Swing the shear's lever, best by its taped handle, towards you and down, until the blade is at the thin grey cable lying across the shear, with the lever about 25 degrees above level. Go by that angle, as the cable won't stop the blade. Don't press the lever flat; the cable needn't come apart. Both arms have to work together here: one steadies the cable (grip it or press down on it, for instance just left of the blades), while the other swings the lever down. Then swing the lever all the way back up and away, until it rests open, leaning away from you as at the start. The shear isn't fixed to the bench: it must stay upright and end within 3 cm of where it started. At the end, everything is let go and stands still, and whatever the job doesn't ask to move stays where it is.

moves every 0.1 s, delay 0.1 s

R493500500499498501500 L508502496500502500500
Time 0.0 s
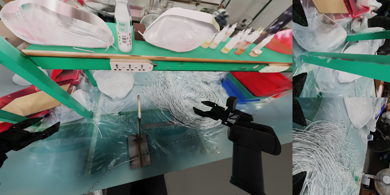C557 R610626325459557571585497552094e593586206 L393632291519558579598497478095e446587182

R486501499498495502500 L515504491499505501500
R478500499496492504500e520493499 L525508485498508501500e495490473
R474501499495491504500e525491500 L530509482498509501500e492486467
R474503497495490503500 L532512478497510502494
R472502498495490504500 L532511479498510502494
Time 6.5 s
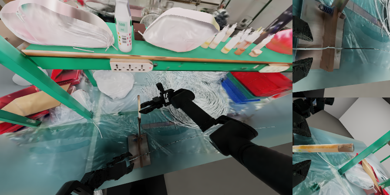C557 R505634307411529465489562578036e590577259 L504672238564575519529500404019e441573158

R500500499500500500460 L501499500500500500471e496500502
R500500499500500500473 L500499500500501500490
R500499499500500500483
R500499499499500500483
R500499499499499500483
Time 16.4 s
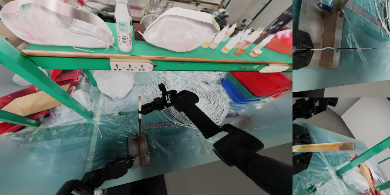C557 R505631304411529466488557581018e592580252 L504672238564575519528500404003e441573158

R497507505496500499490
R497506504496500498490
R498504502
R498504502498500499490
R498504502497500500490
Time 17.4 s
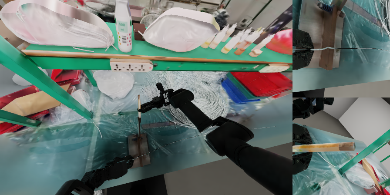C557 R505634308411529465490563577017e587578259 L504672238564575519528500404003e441573158

R499501499
R498500499
R498500499
R498500499
R499500498
R499500498
R499500499
R499500499
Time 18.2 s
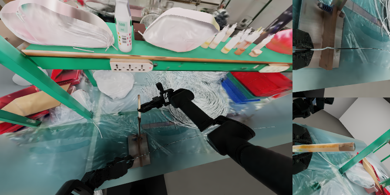C557 R505634308411529465490563577017e588577259 L504672238564575519528500404003e441573158

hold
R499500499
R499500499499500500516 L501500500500500500517
R499500499499500500516 L500500500500500500517
R499500499500500501514 L500500500500500500514
R500497503501500501506 L500500500500500500506
R500497503
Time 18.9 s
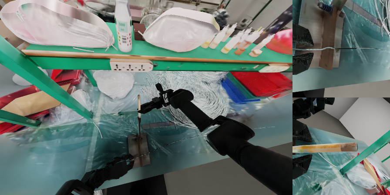C557 R505635307411529464489563577031e588577259 L504672238564575519528500404018e441573158

R500497503
R500498502
hold
R509495504500500500513 L495493499500500500509
R519492508500500500513 L490486497500500500509
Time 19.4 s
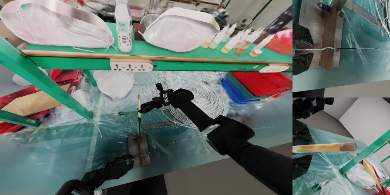C557 R505634307411529464489564576034e589577260 L504671238564575519528500404020e440572158

R527490512500501500525 L485482495500500500517
R529490513500501500520 L485481493500500500513
R520495509500500499513 L490489495500500500508
R516495508501500499521 L492490495499500500513
R516494506500500500517 L491488496499500500511
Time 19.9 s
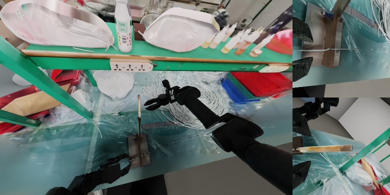C557 R517629312411528464489563577066e593574262 L498663236564574519528500404040e436568154

R518495507500500500513 L490489496500500500509
R514497506500501499505e510492505 L493493496
R507499504e509493504 L494493496500500500512
R504502500 L495493497500500500511
L495494496499500501508
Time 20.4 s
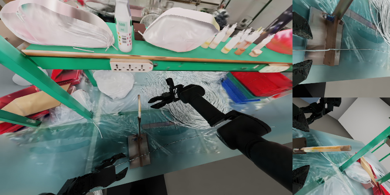C557 R521628314411529465490563577074e596572263 L495659236564574519528501404054e434565152

L496494497
L496495497
L496496497
L496496497
L497496497
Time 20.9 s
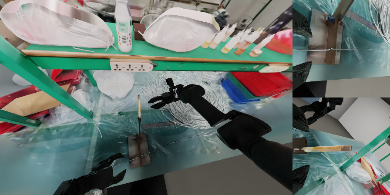C557 R521628314411529464490563577074e597571263 L493656235564575519528500404056e433563151

Re504496503 L498498498
Re503496503 L499500498
R502502499
R500500499
hold
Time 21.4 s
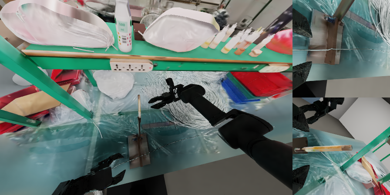C557 R521628314411529464490564577074e597571264 L493656235564575519528500404056e433562150

hold
hold
hold
hold
hold
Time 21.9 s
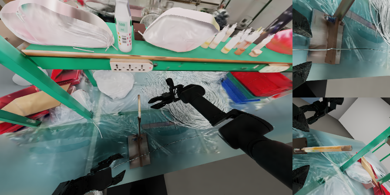C557 R521628314411529464490564577074e597571264 L493656234564575519528500404056e433562150

hold
hold
hold
hold
hold
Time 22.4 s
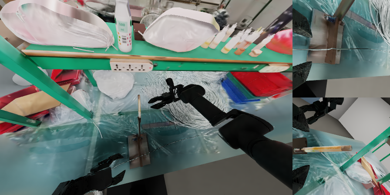C557 R521628314411529464490564577074e597571264 L493656234564575519528500404056e433562150

hold
hold
hold
hold
hold
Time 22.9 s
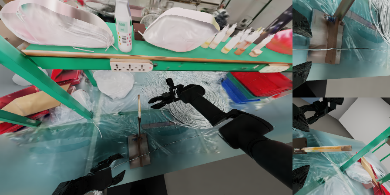C557 R521628314411529464490564577074e597571264 L493656234564575519528500404056e433562150

done
